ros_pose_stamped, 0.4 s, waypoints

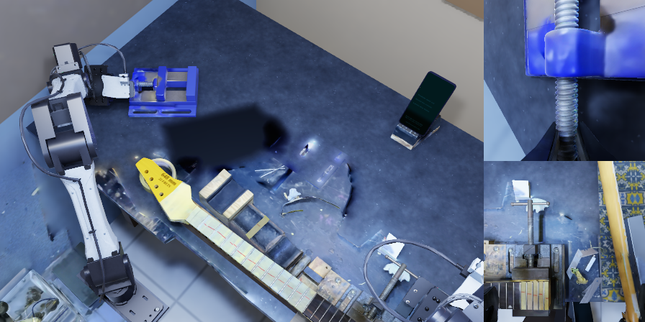R 279 -288 306, 45 2 -90, 1 -100 -2, 98. L 386 656 37, 68 11 -72, -60 -49 -64, 13. Camera -66 -146 1150, 38 30 -88, 63 -78 0
right_pose: {position: {x: 0.2794, y: -0.2881, z: 0.3055}, orientation: {x: -0.973, y: -0.001, z: -0.229, w: 0.010}}
right_gripper: {position: 0.0982}
left_pose: {position: {x: 0.3864, y: 0.6562, z: 0.0366}, orientation: {x: -0.811, y: 0.451, z: -0.294, w: 0.229}}
left_gripper: {position: 0.0132}

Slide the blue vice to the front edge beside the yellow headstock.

right_pose: {position: {x: 0.2794, y: -0.2881, z: 0.3056}, orientation: {x: -0.973, y: -0.001, z: -0.229, w: 0.010}}
left_pose: {position: {x: 0.3112, y: 0.6781, z: 0.0335}, orientation: {x: -0.864, y: 0.346, z: -0.232, w: 0.284}}
left_gripper: {position: 0.0000}
